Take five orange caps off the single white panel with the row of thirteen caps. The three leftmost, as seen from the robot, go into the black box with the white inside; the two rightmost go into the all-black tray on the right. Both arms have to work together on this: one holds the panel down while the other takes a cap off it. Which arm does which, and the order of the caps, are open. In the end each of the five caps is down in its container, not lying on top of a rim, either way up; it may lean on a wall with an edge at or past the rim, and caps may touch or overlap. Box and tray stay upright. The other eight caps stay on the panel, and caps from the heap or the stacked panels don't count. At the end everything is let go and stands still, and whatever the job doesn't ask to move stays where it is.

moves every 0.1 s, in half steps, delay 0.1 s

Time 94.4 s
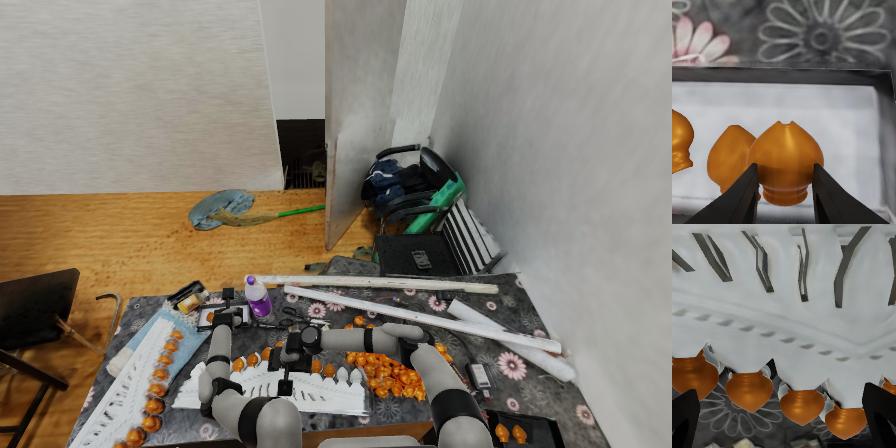C547 R465777343500600500400500503089e551697328 L399795400483583554598511515031e432716304

L499492507501500498514
L498492506
L499492504
L499494504
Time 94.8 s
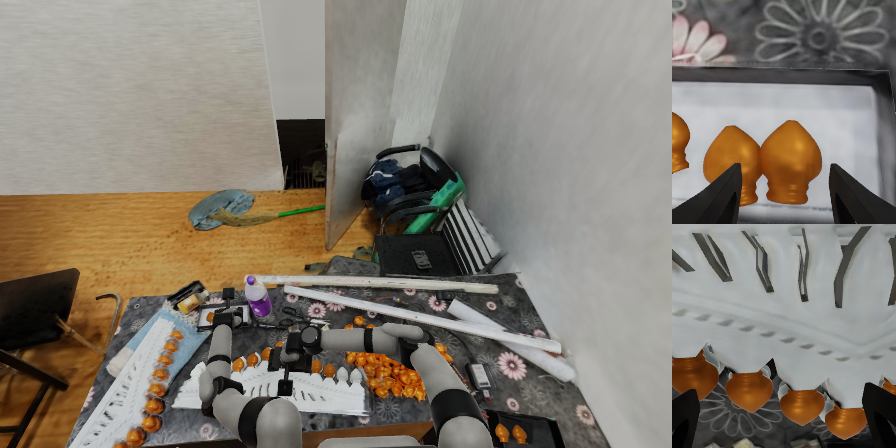C547 R465777343500600500400500503089e551697328 L399795401484583554598510515047e432715304

L498496503
L499484502
L500474500
L500478500
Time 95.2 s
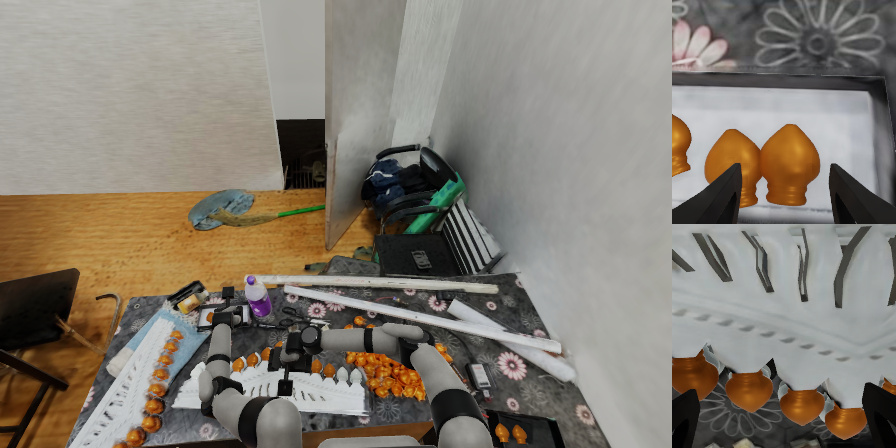C547 R465777343500600500400500503089e551697328 L399793402485582554598509515047e432715304

L495484494
L499482492
L499484494
L497488485
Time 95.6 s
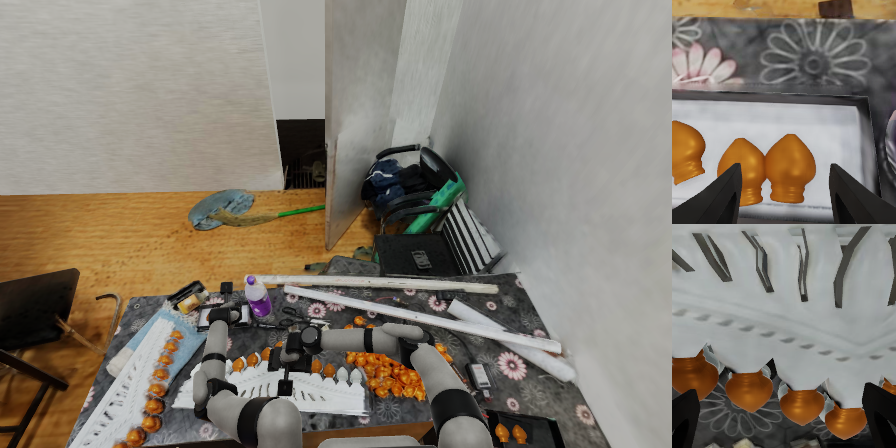C547 R465777343500600500400500503089e551697328 L399787403484582555598508515047e429713302

L502486478
L499482479
L496484476
L497490478
